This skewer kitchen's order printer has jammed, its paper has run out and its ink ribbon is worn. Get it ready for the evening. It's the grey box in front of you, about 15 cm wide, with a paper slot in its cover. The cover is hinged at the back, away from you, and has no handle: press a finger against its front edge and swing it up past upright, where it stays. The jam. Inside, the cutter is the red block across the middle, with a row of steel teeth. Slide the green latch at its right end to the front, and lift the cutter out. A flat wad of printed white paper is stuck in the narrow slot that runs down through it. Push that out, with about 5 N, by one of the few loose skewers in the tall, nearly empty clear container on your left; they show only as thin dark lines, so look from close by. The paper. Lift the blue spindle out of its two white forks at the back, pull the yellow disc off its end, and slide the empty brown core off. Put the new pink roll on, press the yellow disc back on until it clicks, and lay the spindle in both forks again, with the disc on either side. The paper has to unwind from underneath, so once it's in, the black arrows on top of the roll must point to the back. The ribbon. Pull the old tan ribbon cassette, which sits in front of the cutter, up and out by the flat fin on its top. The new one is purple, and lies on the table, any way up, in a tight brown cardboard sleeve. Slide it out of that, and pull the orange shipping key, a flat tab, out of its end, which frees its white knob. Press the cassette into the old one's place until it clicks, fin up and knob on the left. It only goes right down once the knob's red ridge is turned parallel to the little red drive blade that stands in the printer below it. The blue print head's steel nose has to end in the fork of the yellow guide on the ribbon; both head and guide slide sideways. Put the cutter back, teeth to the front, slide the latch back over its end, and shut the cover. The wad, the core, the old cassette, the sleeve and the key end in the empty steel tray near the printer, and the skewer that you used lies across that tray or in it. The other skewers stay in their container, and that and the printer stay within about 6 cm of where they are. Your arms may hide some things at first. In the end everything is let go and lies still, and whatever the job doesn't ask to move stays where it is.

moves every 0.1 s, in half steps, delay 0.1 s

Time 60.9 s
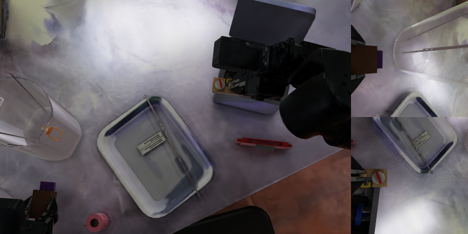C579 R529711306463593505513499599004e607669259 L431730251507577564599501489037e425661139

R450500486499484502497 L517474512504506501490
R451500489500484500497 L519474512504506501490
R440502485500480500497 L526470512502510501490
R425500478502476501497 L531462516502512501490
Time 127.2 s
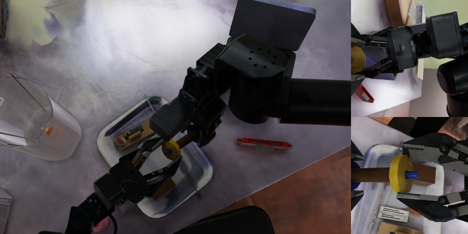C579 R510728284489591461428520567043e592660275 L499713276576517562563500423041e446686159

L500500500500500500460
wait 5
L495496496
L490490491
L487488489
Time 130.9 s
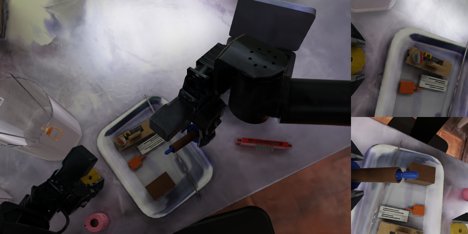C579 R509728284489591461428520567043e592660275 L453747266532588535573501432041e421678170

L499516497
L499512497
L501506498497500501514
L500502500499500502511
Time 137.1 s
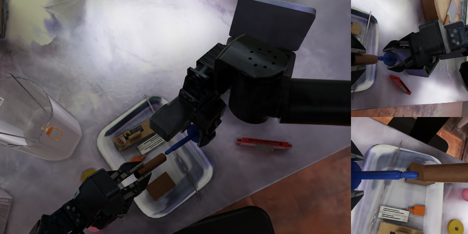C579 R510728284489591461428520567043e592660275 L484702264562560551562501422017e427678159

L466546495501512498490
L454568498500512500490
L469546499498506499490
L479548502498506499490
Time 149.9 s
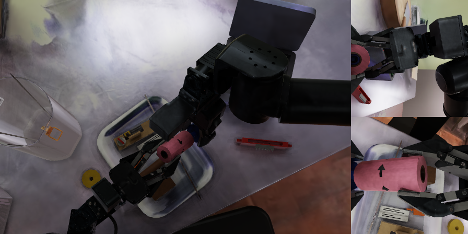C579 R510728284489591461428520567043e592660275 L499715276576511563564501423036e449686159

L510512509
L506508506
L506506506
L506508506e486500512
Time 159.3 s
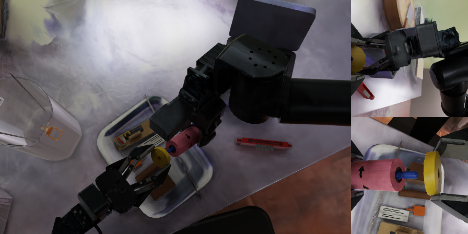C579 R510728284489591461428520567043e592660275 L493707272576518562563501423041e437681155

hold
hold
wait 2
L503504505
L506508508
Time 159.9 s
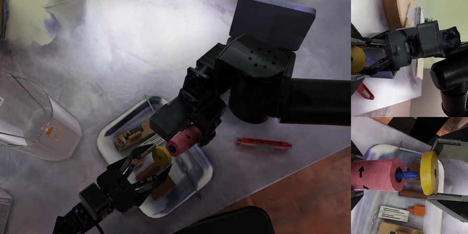C579 R510728284489591461428520567043e592660275 L494708272576518562563501423041e438681155

L508508507
L506506506
L506506506
L506506506
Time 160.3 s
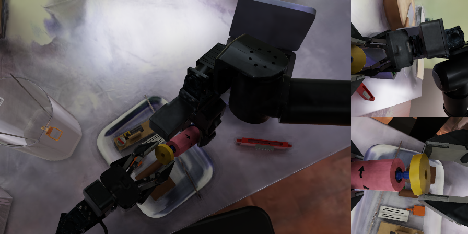C579 R510728284489591461428520567043e592660275 L495710273576518562563501423041e439682157

L508508507
L510510507
L508510507
L508508507
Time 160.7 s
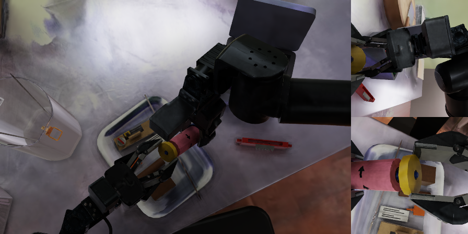C579 R510728284489591461428520567043e592660275 L497711275576518562563501423041e440683158

L508510507
L510510507
L506506506
L501502503
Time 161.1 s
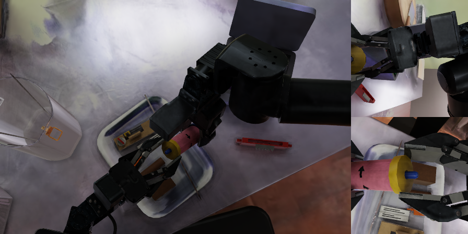C579 R510729285489591461428520567043e592660275 L498713276576518562563501423041e441684160

hold
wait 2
L500502500501500498514
L500502500501500498514
L500502500500500500511
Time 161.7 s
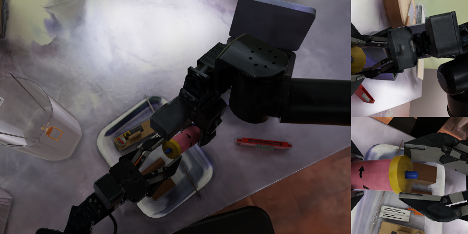C579 R509728284489591461428520567043e592660275 L499713276576517563563501423046e441685160

R505502506
R505502506
R505502506
R505502506
R513502512504494499490 L481480486
R519500521508488500490 L462464469
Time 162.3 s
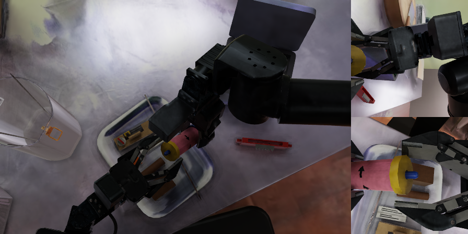C579 R509728284489591461426519565043e592660275 L498711275576517562563501423053e440683159

R519500521506492500490 L466476475
R518492522508484500490 L463486472494496506500
R519482525513472500490 L451484462489492507500
R516486524511482499490 L462486469494494506500
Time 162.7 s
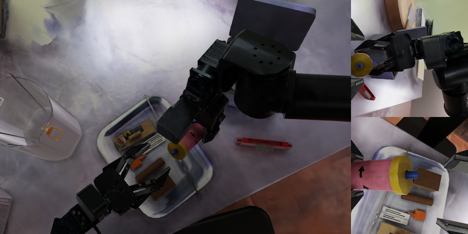C579 R512727287493593464419515557043e594658276 L491707270575520564565501424053e436679153

R514484523512482502490 L462490467493494508500
R517480524514472502490 L451486462491492510500
R514484521511480499490 L461490471494496506500
R516486524511480499490 L462490469494496506500
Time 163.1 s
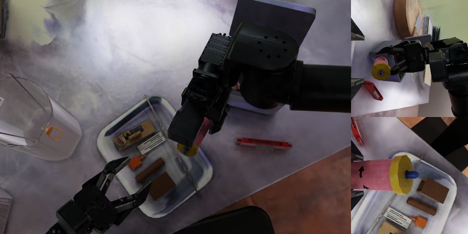C579 R514723290497596471410510543043e595654278 L483704264570527566568501427053e432672145

R519482525512472502490 L451484462491492508500
R516486524510482501490 L462488469493494508500
R515488526513482500490 L462490467493496508500
R519486525515472500490e509470511 L451486462491494508500
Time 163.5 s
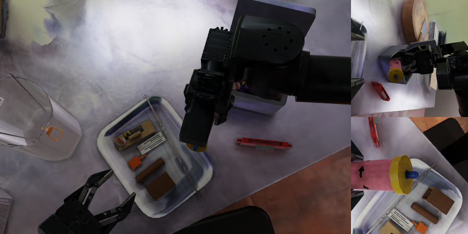C579 R516720294500597477404506528043e597650279 L475701258566533567571501429053e430664138

R516486522510482501490e507472511 L462490469494494506500
R516486528510480501490 L483498486
R516484528514470502490 L497500495
R521482534518468502490
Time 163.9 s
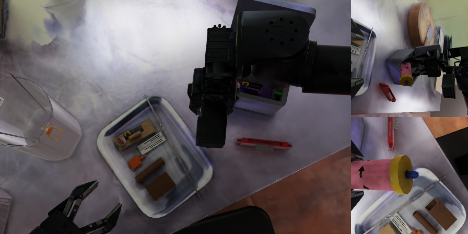C579 R519717297502599485400503509043e598646281 L469699253563537568573501431053e430659133

R521482532516468501490
R521484532516466501490
R521486534516468503490
R521486534516468503490
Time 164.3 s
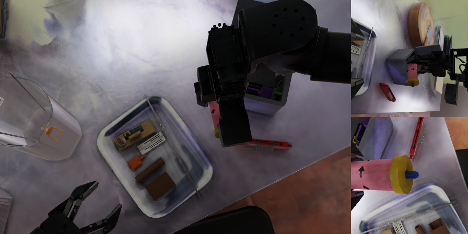C579 R522714303501600498402501480043e600641282 L469699253563537568573501431053e430659133

R521488534516468501490
R519490533516468501490
R519492531516466503490
R521494532516466503490
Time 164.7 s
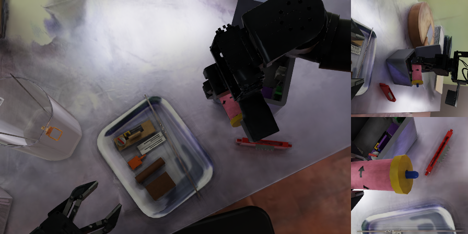C579 R525712308498600509411502455043e601637283 L469699253563537568573501432053e430659133

R521494532516468503490
R519494531516468503490
R519494531516468503490
R518494531516468503490
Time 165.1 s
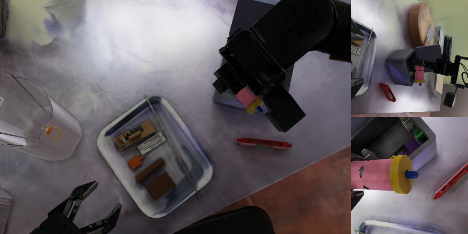C579 R529712313493598518423506437043e603635283 L469699253563537568573501432053e430659133

R518496529516468503490
R516496528516468503490e521504488
R516498528516466503490e525504487
R516502524513466504490
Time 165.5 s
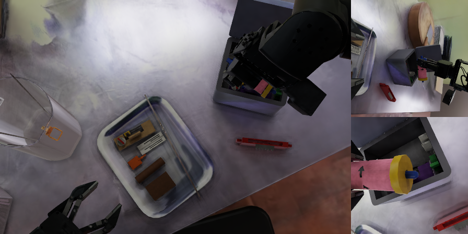C579 R532711320484595527444514418043e607634281 L469699253563537568573501432053e430659133

R518504522514468502490
R520504523516468503490
R521508521516466503490
R518514516510478503490
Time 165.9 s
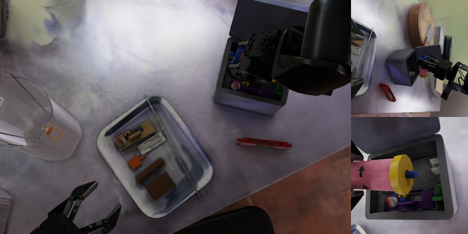C579 R534712324475591532463521410043e612634279 L469699253563537568573501432053e430659133

R512520508503492503490
R508518509503496503490
R508518507
R509516505502500501490
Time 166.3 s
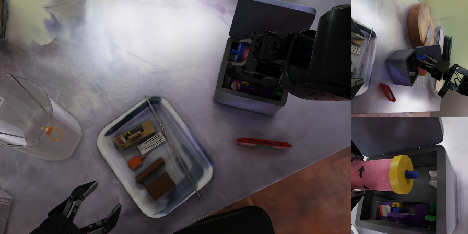C579 R535716326470590533470524408043e616633276 L469699253563537568573501432053e430659133

R506514506501498503490
R508514507
R510512507502500501490
R508512507
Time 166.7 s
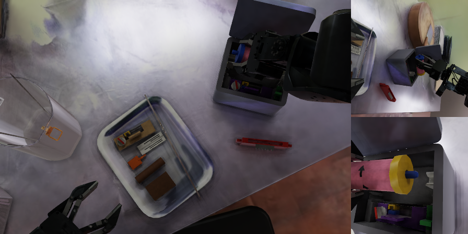C579 R536718327468589534471525407043e617634276 L469699253563537568573501432053e430659133

R507510504
R506506502
R503502503
R503502503
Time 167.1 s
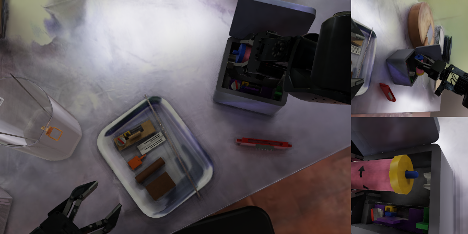C579 R536719327468589534471525408043e617634275 L469699253563537568573501432053e430659133

R503502503
R503502503
R503502503
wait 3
R502508501502498501490
R502514501
R503520497
R503520499
R503520497
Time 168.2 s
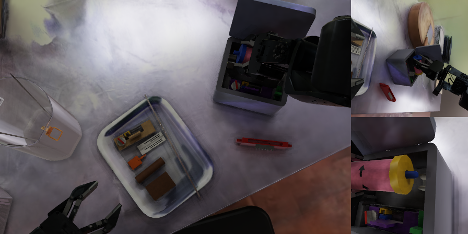C579 R537722328468588535471526408043e617635275 L469699253563537568573501432053e430659133

R504522495
R501522496
R499522497497500497490
R496522499496500492490
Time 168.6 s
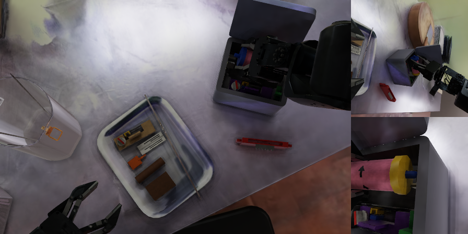C579 R538726328468588534472526408043e616637275 L469699253563537568573501432053e430659133

R496522499497500489490
R496514499498500493490
R496512499497500495490
R498512499498500493490
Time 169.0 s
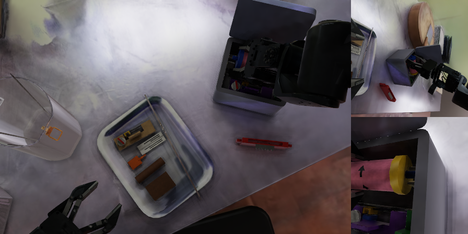C579 R537729328473590533473526407043e613638277 L469699253563537568573501432053e430659133

R496512499498500493490
R496506499
R497504501
R498508499499500497490
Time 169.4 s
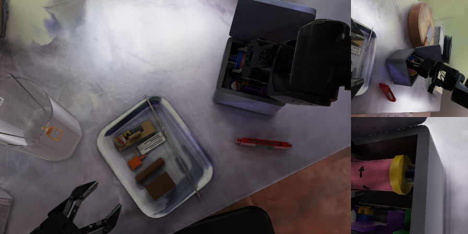C579 R537731328476592532473526407043e610639278 L469699253563537568573501432053e430659133

R498510499
R497510497499498497490
R499508497
R498504499499500497514
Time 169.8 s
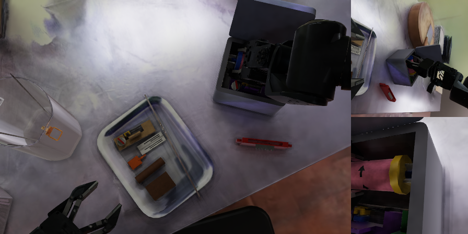C579 R537733328478592532474526407043e609640279 L469699253563537568573501432053e430659133

R498500499499500497508
R498500499500500500505
hold
hold
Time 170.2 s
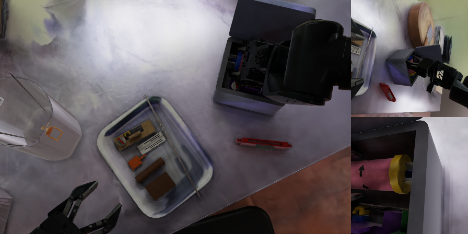C579 R537733328478592531474526407050e608640279 L469699253563537568573501432053e430659133

hold
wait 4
R502486494
R505472491
R506452494
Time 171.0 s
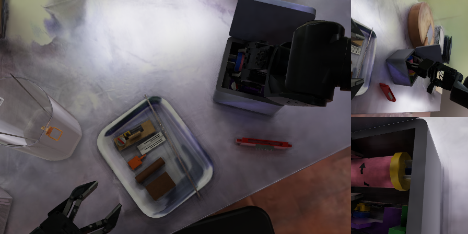C579 R537732326478593531474525407050e609639279 L469699253563537568573501432053e430659133

R508440496
R506426500
R504418499
R501446504494534511500
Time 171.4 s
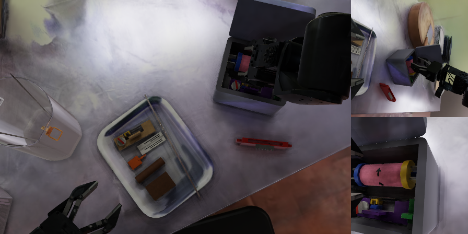C579 R539721324479593530474524406050e613635278 L469699253563537568573501432053e430659133

R500478508486568523500
R502500507481578528492
R503506503481578528492
R508506502480580525491
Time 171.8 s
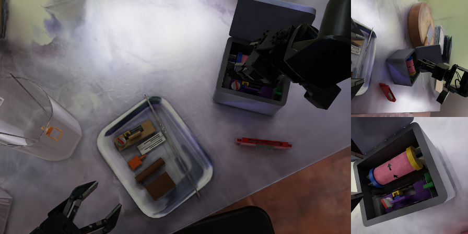C579 R538715324477592532427506432043e616639274 L469699253563537568573501432053e430659133

R508508500480578525495
R506506500481578526493e524538464
R506508495480578525495e523540461
R503510490479578527493
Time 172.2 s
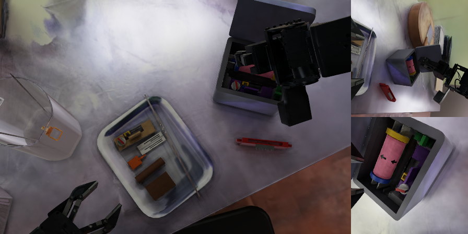C579 R539715325478592532404485477036e620644269 L469699253563537568573501432053e430659133

R502508492479578527495
R501506490479576527494
R500506492481576526500
R497506491481576526494
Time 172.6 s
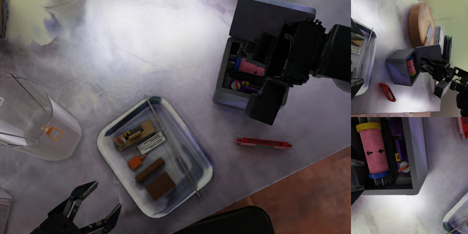C579 R540716325479592532413467537029e622651262 L469699253563537568573501432053e430659133

R493504489481574528495
R492502491480574529494
R492502493480576529500e459566477
R501502465480550525500e486546466
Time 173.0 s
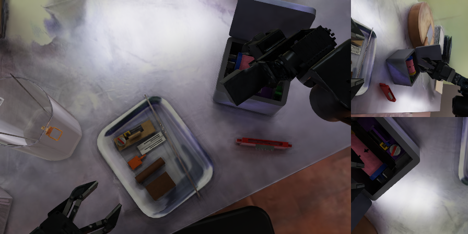C579 R540716325479593532455462581022e620659258 L469699253563537568573501432053e430659133

R510502436480524523500
R519502452488512513500
R524500451486512510500
R526500439483516515500
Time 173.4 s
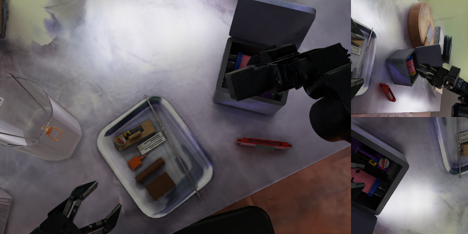C579 R542716313471593523478470593021e622664250 L469699253563537568573501432053e430659133

R523500455488512513500
R526502452488512513500
R527500439484516516500
R524502451486514510500
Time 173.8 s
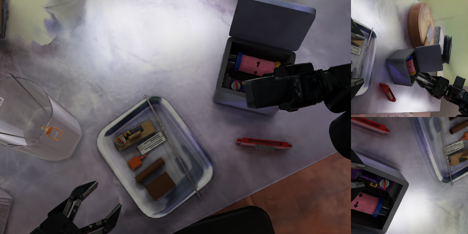C579 R547715303463591517491478597021e628663241 L469699253563537568573501432053e430659133

R524508451486514510500
R527510441483516515500
R524512449486512512500
R520526456488512511500
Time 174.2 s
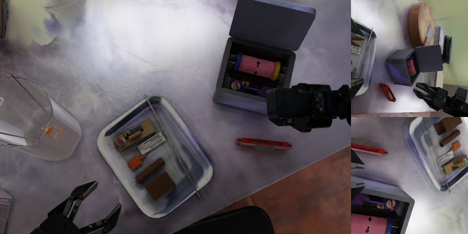C579 R551716294457589512500487599021e632663231 L469699253563537568573501432053e430659133

R518536455488512513500
R518540455486510510500
R514526475492508506500
R509522484494506505500
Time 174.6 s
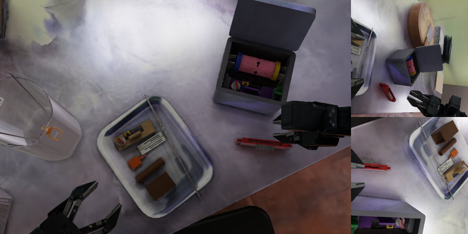C579 R554722285451587508508496600021e633664219 L469699253563537568573501432053e430659133

R508524488497504503500
R508526488497504503500
R505522491497504503500
R504518493
